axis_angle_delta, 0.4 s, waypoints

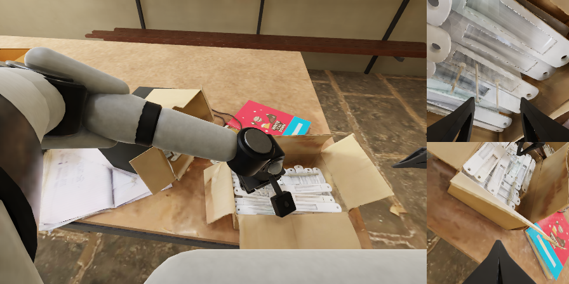R 372 -372 164, 7 83 -56, 75 32 58, 0. L 379 -37 80, 22 12 -97, -46 89 1, 46. Base. Camera 65 62 553, 70 0 -71, 0 -100 0

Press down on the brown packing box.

right position: 0.0 0.0 0.0
left position: 0.0 -0.1 0.1; rotation: -0.79 -0.44 -0.42 0.2; gripper: 9.0
base: 0.0 0.0 0.0
